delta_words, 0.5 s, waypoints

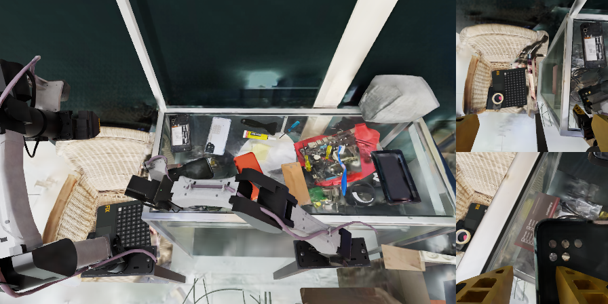R -217 848 317, -22 82 53, 92 -1 39, 34. L -383 558 354, -2 88 47, 100 -1 5, 94. Camera 865, -1 89 46, 100 1 0

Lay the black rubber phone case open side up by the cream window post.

R right 6 down 10 near 2 tipnear 1 tipright 1 L right 0
